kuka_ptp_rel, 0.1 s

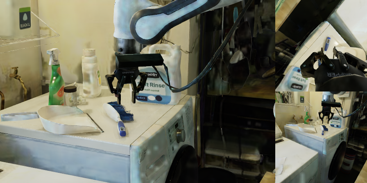R joints -6 -8 23 -122 -2 120 55, 516 141 119, 7 -7 -99, 62 79 -1, 47. Camera -143 1082 444, 53 -81 -25, -84 -55 0

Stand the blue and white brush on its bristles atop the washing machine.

PTP_REL {A1 0.07, A2 1.10, A3 -0.27, A4 0.66, A5 -0.38, A6 0.26, A7 0.59}
GRIP(48.0)
